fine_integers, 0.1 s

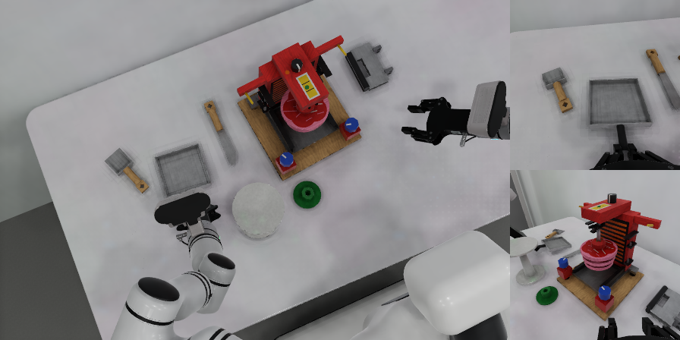R 354 -195 131, 54 54 -64, 71 -71 0, 39. L 404 257 28, 53 -7 -85, -14 -99 0, 12. Camera 124 261 1420, 21 -10 -97, -44 -90 0
35352,-19531,13098,-23895,-9952,-11138,3886,40402,25699,2818,29787,-2045,8565,1162

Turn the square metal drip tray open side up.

35343,-19525,13101,-23897,-9946,-11130,4004,40054,25628,2024,29913,-2049,8156,798
